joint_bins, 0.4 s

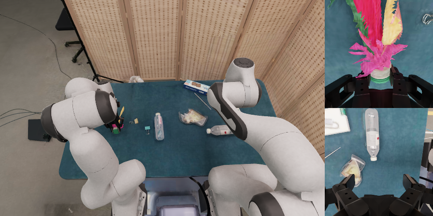R joints 1 -40 0 -153 -1 112 45, 332 -247 316, 0 -2 -100, -100 -2 0, 85. L joints 27 14 -13 -138 7 129 -39, 376 350 59, -39 -5 -92, 5 -100 4, 30. Camera -162 48 1128, 54 1 -84, -2 -100 -2

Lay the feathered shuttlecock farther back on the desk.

128 128 128 128 128 128 128 255 127 136 129 132 131 131 125 0
